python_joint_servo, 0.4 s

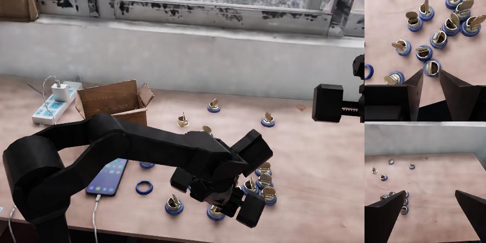R joints 0 69 75 -45 0 -1, 350 -230 279, 77 0 -64, 0 -100 1, 85. L joints -48 94 59 -34 -21 -24, 284 10 62, 49 0 -87, -29 -94 -16, 25. Camera -197 -1 623, 79 14 -59, 18 -98 0
right.servo_j([-0.007, 1.213, 1.307, -0.791, -0.004, -0.010])
right.gripper.move(0.085)
left.servo_j([-0.833, 1.640, 1.028, -0.594, -0.370, -0.426])
left.gripper.move(0.025)

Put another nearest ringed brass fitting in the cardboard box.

left.servo_j([-0.813, 1.685, 1.014, -0.534, -0.368, -0.420])
left.gripper.move(0.024)
